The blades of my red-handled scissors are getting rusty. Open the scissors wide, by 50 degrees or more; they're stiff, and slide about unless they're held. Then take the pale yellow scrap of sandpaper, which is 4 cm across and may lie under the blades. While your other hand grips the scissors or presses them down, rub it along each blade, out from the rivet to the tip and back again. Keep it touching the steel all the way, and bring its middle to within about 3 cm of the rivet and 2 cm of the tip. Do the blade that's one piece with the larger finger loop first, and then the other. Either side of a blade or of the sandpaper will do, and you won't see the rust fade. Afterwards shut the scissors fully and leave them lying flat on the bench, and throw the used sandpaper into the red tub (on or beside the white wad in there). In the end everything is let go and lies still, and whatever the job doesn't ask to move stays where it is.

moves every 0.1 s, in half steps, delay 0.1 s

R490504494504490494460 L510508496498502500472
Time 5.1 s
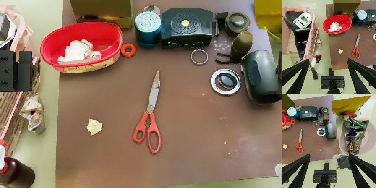C565 R568633319502587550600501495090 L427641325503589545600498498090

R478508490508478490460 L520518494498502502472
R458528485512456478460 L544550491488504502486
R440538487515436470468 L562574491482506502500
R430552491517420462478 L576596491476506502500
R430558497519414458494 L582610492474504505500
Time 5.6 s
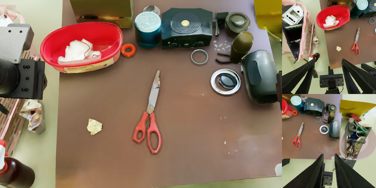C565 R561640316498586551598493517022 L436651323505593537600498491063

R426560503521408454500 L586618494472502505500
R424560503523404454500 L588622496470500507500
R422560506525402453500 L588622498472498507500
R422564506525402453500 L588620496472498507500
R420568506523402454500 L588620494472500505500
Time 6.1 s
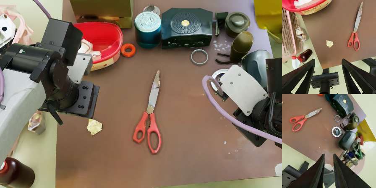C565 R543658313485584552561466572019 L457678320504599513598498481063

R420568508523402454500 L590620494472500505500
R418566506523402456500 L584610492474500505500
R418568506523400456500 L578600490476500502500
R416570504523400456500 L560572491482498500500
R416568502523400458500 L544548495486496500500
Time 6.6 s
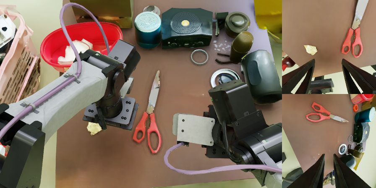C565 R527673312477586546501453588019 L472698318500600496597499476063

R414568502525400459500 L528518499494496498500
R414568502525400459500 L516504502
R416566502523402462500 L508498498
R418562502521406464500 L504496496
R436544503519426472500 L502496494494496500500
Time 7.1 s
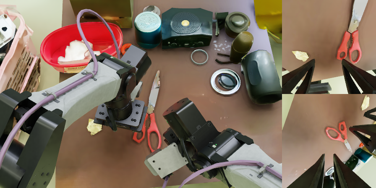C565 R510690310473589536438455564019 L476703318501600494597498476063

R452530503518442480500 L502496494494496502500
R472510507514464488500 L502498492494498502500
R486502506508480494500 L498500490494498502500
R494500502504490496500 L496502488494500502500
R496500500502494496500 L496502492
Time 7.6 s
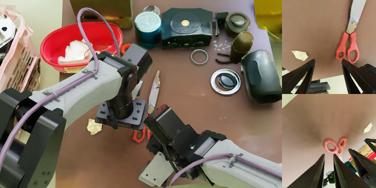C565 R502695310471589535418458540019 L477702318501600493597497478063

R498500498500496496500 L498502496
hold
hold
hold
hold
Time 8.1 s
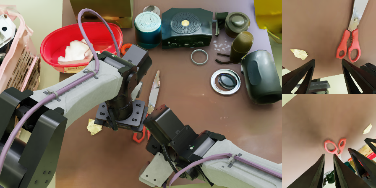C565 R502695310472589535417459538019 L476702317500600492597498478063

hold
hold
hold
hold
hold
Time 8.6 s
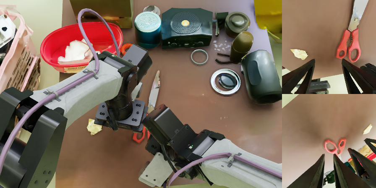C565 R502695310472590534417460538019 L476702317500600492597498478063

R500510500498498498500 L504508496498500502500
R498518500496496494500 L508518492494500504500
R498524500494496494500 L510524490492500504500
R498524500494496494500 L508528492492498506500
R498520500496496496500 L504524496492498504500
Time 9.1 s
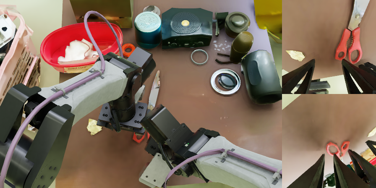C565 R502699310476592531415465538019 L477706316498599488597499477063

R496518502496498496500 L502522500494498504500
R496516504 L500520500496498504500
R494512506498500500500 L500518498496498504500
R496508504 L500512500
R496502504 L500508500
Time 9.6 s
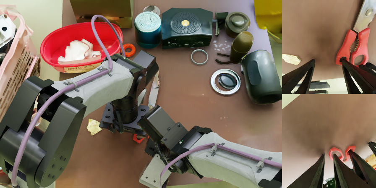C565 R502702310478594528413469538019 L477709316496599484597500477063

R496502502 L498506500
L498504498
L498504498
L498504498
L498504498
L498504498
L498504500
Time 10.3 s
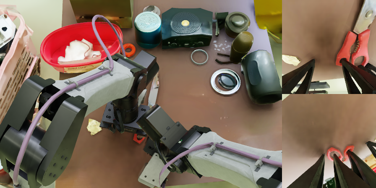C565 R501702310478593529413468538019 L478709316496599484597500477063

L498504500
hold
R502502498
R502502498
R502504498498500500481 L500500498500496502500
R500506498498498500481 L502498498500492504500
R496500500500498502492 L502498498500492504500
